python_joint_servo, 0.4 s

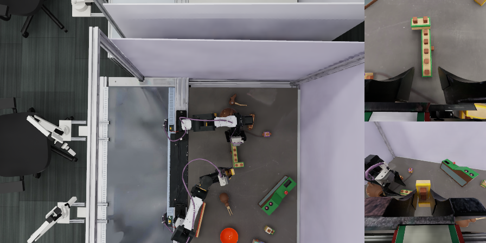R joints 66 90 57 24 49 8, 298 41 229, 95 28 -12, 28 -96 -2, 31. L joints 4 107 66 -47 58 88, 341 208 57, 8 -85 -53, -100 -9 -1, 67. Camera 56 289 2009, -3 2 -100, 100 1 -3
right.servo_j([1.147, 1.563, 0.989, 0.415, 0.853, 0.132])
right.gripper.move(0.031)
left.servo_j([0.074, 1.863, 1.157, -0.814, 1.015, 1.541])
left.gripper.move(0.067)

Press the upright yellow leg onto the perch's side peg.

right.servo_j([1.245, 1.662, 0.900, 0.515, 0.946, 0.225])
right.gripper.move(0.000)
left.servo_j([0.084, 1.874, 1.156, -0.823, 1.041, 1.541])
left.gripper.move(0.068)
